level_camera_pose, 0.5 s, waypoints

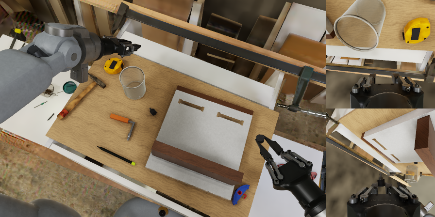R 242 576 145, -35 40 84, -86 21 -46, 18. L -96 660 490, 50 68 55, -83 19 52, 38. Camera 1161, 0 93 37, 100 0 0
R560644286465540584414521454018 L476665372550568555417519552038

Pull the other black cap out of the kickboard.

R566650287445559558455537419000 L456665372530581551406534500039
